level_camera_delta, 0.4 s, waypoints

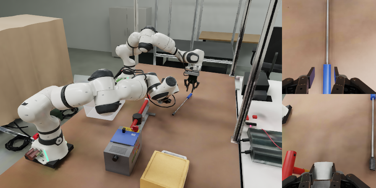R 149 765 1327, -7 72 69, 90 34 -28, 38. L 433 812 1588, -18 94 -28, -84 0 54, 44. Camera 890, 0 47 88, 100 0 0

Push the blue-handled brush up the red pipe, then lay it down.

R500500500500500500462 L510499504502501498499
